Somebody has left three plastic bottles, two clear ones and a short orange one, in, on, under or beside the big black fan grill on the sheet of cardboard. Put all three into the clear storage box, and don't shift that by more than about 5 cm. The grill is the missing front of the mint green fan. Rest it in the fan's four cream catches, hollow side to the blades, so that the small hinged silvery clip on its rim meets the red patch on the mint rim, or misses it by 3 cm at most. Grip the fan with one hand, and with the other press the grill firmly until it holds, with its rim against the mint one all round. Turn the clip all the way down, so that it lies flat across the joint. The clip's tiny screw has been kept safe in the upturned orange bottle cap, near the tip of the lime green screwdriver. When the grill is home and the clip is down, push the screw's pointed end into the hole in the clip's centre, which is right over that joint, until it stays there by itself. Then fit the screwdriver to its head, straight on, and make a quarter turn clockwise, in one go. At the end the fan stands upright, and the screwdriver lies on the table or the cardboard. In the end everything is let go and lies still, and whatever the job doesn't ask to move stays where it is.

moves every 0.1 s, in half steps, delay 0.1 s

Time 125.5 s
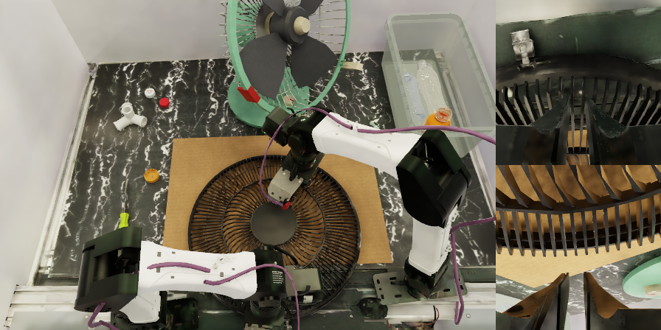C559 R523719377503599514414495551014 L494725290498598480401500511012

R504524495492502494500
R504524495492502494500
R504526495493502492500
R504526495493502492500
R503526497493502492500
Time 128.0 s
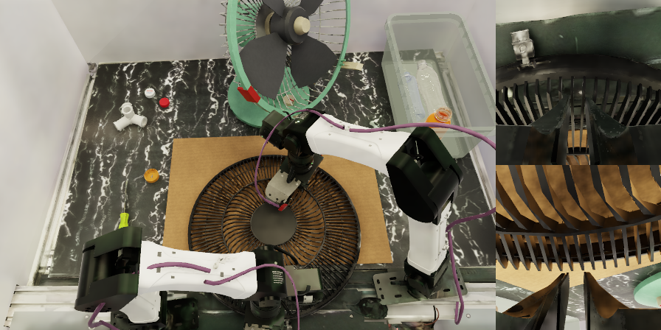C559 R524723376507599510417500556014 L494725290498598480401500511012

R503518497
R501514498497496497500
R498512499498490496500
R501520493494490495500
R502528488491490495500
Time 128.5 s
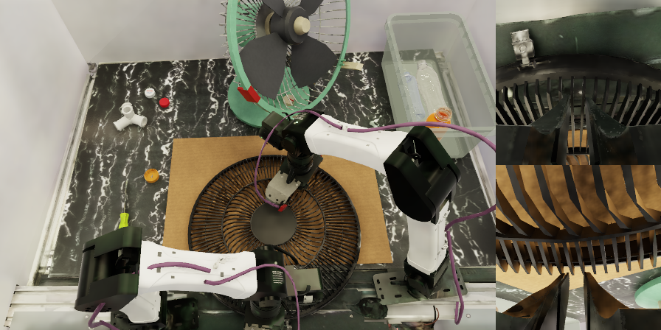C559 R524724376508599509417501555014 L494725290497598480401500511012

R503528487491492495500
R503530484488494496500
R504534480487494494500
R506538477484494495500
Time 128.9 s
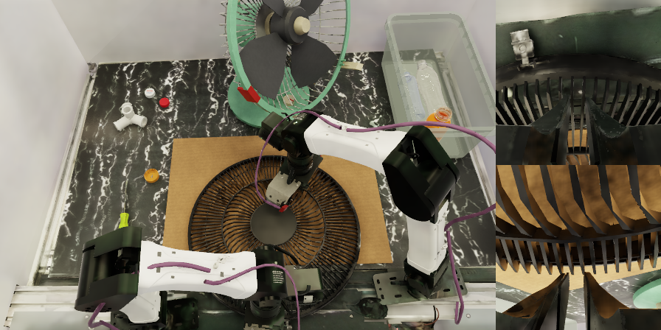C559 R524724376508599509416502554014 L494724290497598480401500511012

R506538477485494496500
R507544472483494496500
R507548469481496495500
R508550468481496495500
R508548468481496495500
R508548468481496495500
R508548468481496495485
R508548468481496495485
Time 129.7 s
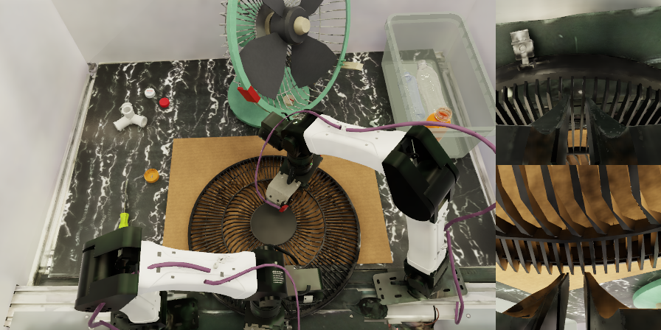C559 R523724377508599509416501554009 L494724290497598480401500511012

R511550465479496494491
R513548464478496492500
R513548464478496492500
R513548464479496494500
R513548464479496494500
R513548464478496492500
R513548464478496492500
R513548464479496494500
R513548464479496494500
R513548464479496494500
R513548464479496494500
R513548464479496494500
R509536474484498495500
R507524482490498497500
R502512491494500498500
R500500500500500500500
R500492500502500501522
R498486499503498503522
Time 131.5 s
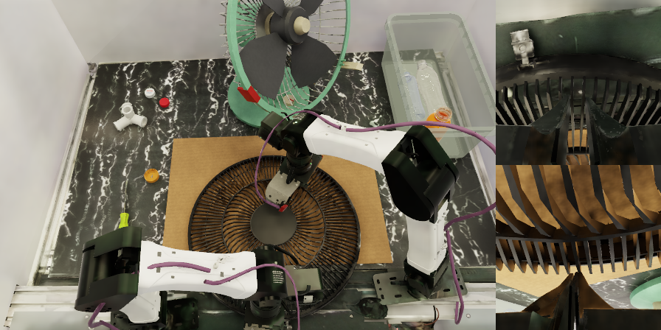C559 R523724377508599509415501553002 L494724290497598480401500511012

R498478499503498505519
R496470502507496508500
R496470502507496508500
R496470502507498508500
